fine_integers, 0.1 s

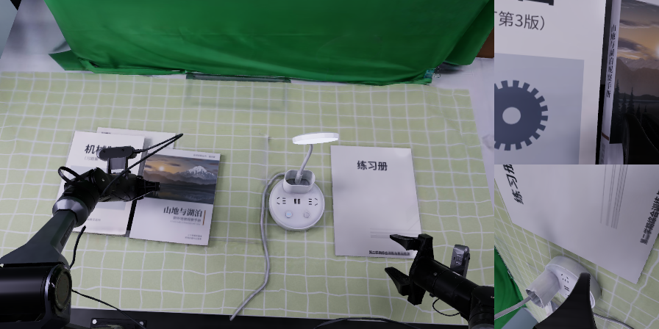R 222 -295 86, 51 43 -75, -82 0 -57, 70. L 345 287 40, 33 -19 -93, 6 -97 22, 7. Camera 54 17 949, 38 2 -93, 8 -100 1
22241,-29485,8597,-18267,15848,-1492,6985,34506,28732,3992,28909,1408,4787,686

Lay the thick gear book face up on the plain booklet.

23163,-22160,8527,-18740,15284,-1515,7028,34540,34227,5927,28844,1103,4946,2329
